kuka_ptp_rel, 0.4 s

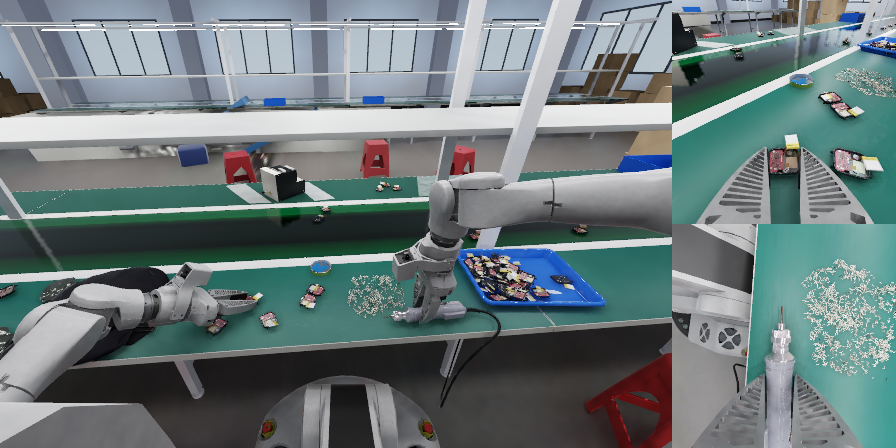R joints -2 -53 -100 -114 6 -51 64, 240 -185 34, 9 2 -100, 98 16 9, 33. L joints 95 40 -10 -101 -15 30 -49, 296 277 21, 62 -53 -58, -65 -76 0, 40. Base. Camera -240 23 583, 86 1 -51, 0 -100 -1

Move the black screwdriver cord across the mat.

R: PTP_REL {A1 1.81, A2 0.77, A3 -3.17, A4 0.74, A5 2.95, A6 0.54, A7 -3.06}
R: GRIP(18.1)
L: PTP_REL {A1 -0.07, A2 -0.02, A3 0.07, A4 0.04, A5 0.06, A6 -0.03, A7 0.00}
L: GRIP(29.2)
